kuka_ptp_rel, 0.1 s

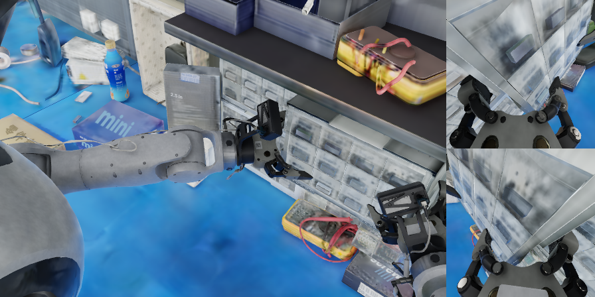R joints -38 -30 38 -71 -56 -29 -27, 602 -305 275, 73 68 -2, 62 -66 42, 121. L joints 45 -85 -45 -77 86 -2 -8, 595 -105 275, 75 -66 0, -60 -68 -42, 121. Camera 1 -416 851, 55 50 -67, 67 -74 0

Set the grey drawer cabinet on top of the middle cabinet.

R: PTP_REL {A1 1.03, A2 -1.32, A3 -0.14, A4 2.11, A5 -0.75, A6 -0.57, A7 -0.22}
L: PTP_REL {A1 -1.00, A2 -0.61, A3 -0.28, A4 2.04, A5 -0.17, A6 -0.23, A7 0.67}
